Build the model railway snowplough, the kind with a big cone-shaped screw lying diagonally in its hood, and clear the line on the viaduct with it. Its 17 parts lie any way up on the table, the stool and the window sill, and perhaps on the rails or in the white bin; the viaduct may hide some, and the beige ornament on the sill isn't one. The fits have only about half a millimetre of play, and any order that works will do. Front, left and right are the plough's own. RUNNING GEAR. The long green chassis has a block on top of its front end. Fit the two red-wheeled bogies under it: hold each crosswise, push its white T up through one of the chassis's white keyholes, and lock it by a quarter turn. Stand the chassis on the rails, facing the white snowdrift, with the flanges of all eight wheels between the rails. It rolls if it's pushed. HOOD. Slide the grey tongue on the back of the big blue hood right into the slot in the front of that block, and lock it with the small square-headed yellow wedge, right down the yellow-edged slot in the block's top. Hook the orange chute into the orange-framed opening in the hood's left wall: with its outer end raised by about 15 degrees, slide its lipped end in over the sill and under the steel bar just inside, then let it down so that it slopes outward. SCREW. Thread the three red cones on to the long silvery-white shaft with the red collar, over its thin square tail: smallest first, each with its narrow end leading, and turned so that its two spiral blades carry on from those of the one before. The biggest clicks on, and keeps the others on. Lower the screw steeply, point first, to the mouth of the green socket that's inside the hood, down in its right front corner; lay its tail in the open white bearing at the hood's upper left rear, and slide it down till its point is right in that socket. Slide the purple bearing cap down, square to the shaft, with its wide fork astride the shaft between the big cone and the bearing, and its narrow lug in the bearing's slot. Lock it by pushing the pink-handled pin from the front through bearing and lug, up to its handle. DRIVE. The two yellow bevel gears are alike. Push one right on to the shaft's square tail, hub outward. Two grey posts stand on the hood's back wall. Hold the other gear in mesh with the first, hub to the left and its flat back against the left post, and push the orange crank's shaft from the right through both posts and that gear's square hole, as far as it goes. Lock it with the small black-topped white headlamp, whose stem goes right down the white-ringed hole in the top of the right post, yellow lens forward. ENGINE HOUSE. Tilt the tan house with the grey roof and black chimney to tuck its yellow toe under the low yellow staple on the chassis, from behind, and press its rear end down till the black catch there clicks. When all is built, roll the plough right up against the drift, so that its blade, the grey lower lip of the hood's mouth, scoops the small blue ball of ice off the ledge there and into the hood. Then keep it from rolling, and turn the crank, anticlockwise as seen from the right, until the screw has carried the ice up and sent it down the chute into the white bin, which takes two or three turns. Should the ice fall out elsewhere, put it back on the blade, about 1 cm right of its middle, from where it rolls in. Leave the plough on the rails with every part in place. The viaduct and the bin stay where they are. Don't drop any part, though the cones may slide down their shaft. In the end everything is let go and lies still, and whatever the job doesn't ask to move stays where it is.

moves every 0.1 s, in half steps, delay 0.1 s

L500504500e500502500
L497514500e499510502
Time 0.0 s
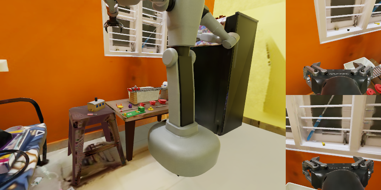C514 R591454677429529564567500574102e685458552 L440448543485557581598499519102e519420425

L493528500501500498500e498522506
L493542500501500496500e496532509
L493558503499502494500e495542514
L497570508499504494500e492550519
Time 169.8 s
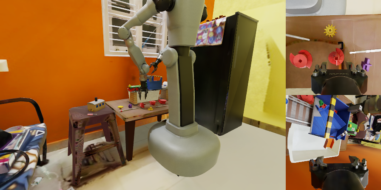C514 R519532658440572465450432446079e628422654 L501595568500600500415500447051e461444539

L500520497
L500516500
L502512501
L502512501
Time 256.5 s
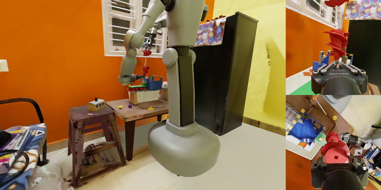C514 R507479608466591475473465410070e611373652 L504539590554504584584489447010e487467475

hold
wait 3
R500506500499502502490
R498514499499506502490
R503520495
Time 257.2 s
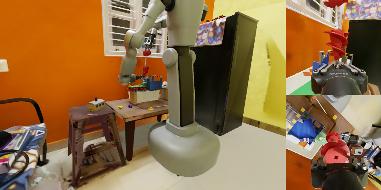C514 R506480608465590476472465411070e610373652 L504539590554504584584489447010e487467475

R505518493e489490495
R502516494e486486492
R501512498
R500512497
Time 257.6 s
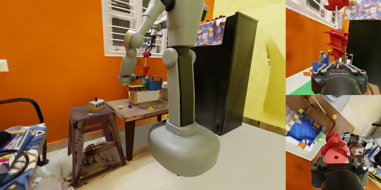C514 R507483607464590476471464411070e609373652 L504539590554504584584489447010e487467475

R501516496
R500520493
R500520493e487500498
R501514496e488496496
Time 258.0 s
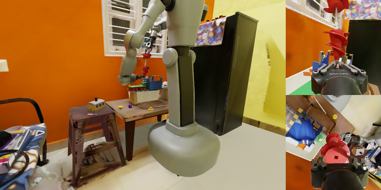C514 R506486606464590476471464411070e607374652 L504539590554504584584489447010e487467475

R500510500
R497510500
R500510497
R502512497
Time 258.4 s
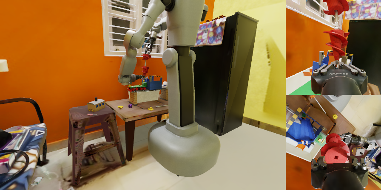C514 R506488605464590476471465411070e605374651 L504539590554504584584489447010e487467475

R501512496
R501512496
R500508497
hold
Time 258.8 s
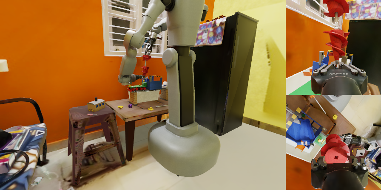C514 R506490604464590476471465411070e604375651 L504539590554504584584489447010e487467475

hold
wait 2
R500512497500502500490
R497522493
R499526492
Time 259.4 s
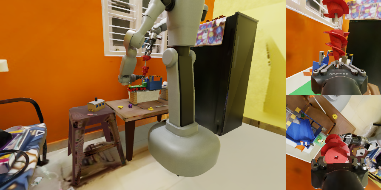C514 R506492604464590476470464411070e604376652 L504539590554504584584489447010e487467475

R499526492500502497490
R499524494
R499522494e497528505
R500518497e503528507
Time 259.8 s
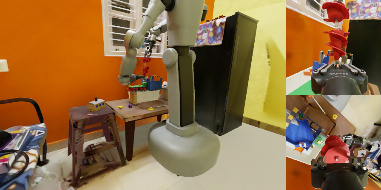C514 R505496602465591476469465412070e601379652 L504539590554504584584489447010e487467475

R499512494
R500508497
R498508499
R500510497
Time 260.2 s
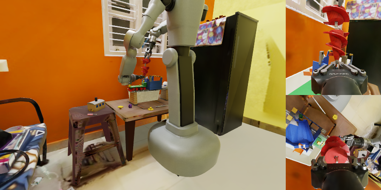C514 R505499602465591476469465412070e601383652 L504539590554504584584489447010e487467475

R498512496e504524505
R499520494e501532506
R497524493
R498514496
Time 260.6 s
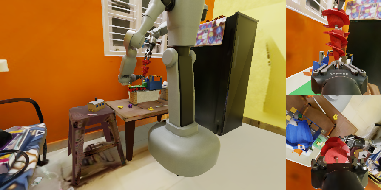C514 R505502601465591476469465412070e600387653 L504539590554504584584489447010e487467475

R498512496
R499514494
R499518494e502530504
R500512497e508530506
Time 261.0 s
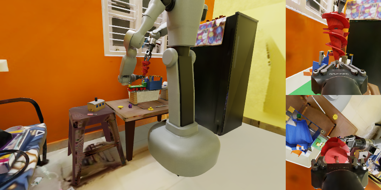C514 R504505600465591476469465412070e599390653 L504539590554504584584489447010e487467475

R500510497
R498510499
R498510499
R498510499
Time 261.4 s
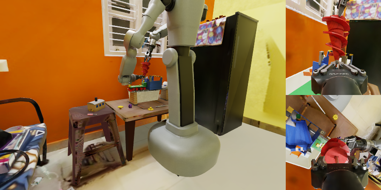C514 R504507599465591476469465412070e600394654 L504539590554504584584489447010e487467475

R498508499e503516502
R500502500e506514502
hold
hold
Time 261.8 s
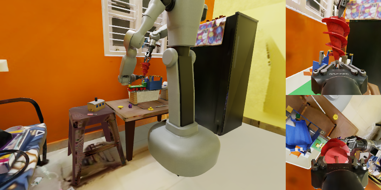C514 R504508599465591476469465412071e600396654 L504539590554504584584489447010e487467475

hold
R500500500500502500514
R500502500500502500513
R500502500500500500510
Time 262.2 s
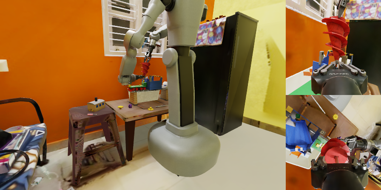C514 R504508599465591476469465412075e600396654 L504538590554504584584489446010e487467475

R503500500
hold
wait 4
R505488503
R507478507
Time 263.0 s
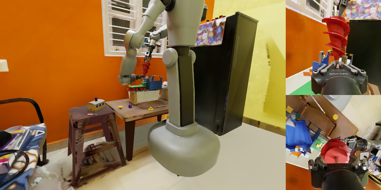C514 R505508599465591476469465412081e601396654 L504539590554504584584489446010e487467475

R511462513
R515450513
R516444516
R517444514
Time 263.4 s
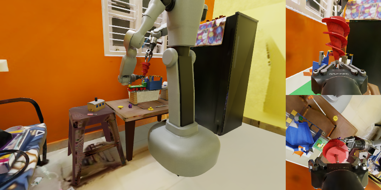C514 R508501601465591476469465412081e606391655 L504539590554504584584489446010e487467475

R517442514
R517442514
R507464510
R499488504
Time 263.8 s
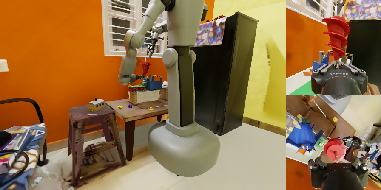C514 R511490604465591476469465412081e612384655 L504539590554504584584489446010e487467475

R500498500
hold
R497494510504504505460 L506494509499498494492
R495488521507508510460 L510486517497494488492
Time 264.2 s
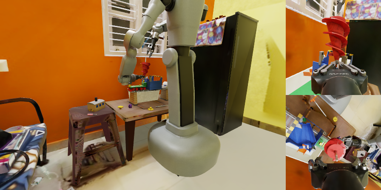C514 R511489604464590477469465412076e613383655 L504538590554504584584488447010e488467475

R497486525507510510460 L517482522496492485492
R498486523507510510472 L517480522498492486492e535516488
R499488519507506507484 L513482519498494489492e539518491
R500488520507506507493 L510482520498494489492
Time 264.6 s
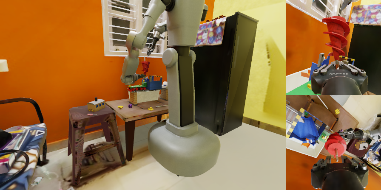C514 R510487609456588484465467412029e618383655 L507536594550501587585478452010e492468473

R497488525509508509500 L510482520497494488492
R499488526509510509500 L514482522496492485492
R497486525509510511500 L515482523496492485492e527510493
R499490519506506509500 L512484518498494489492e526510494
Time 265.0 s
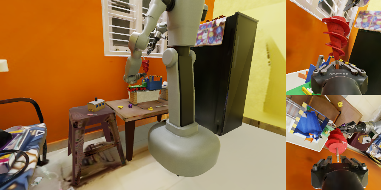C514 R509484614449586492462470412025e622383655 L509533598545499589585468457010e496470472

R502492518505506506500 L512486518497494490492
R497488525509508509500 L510490520494494488492
R497486525509510511500 L518486523492494487492
R498486523507510510500 L520488524492492487492
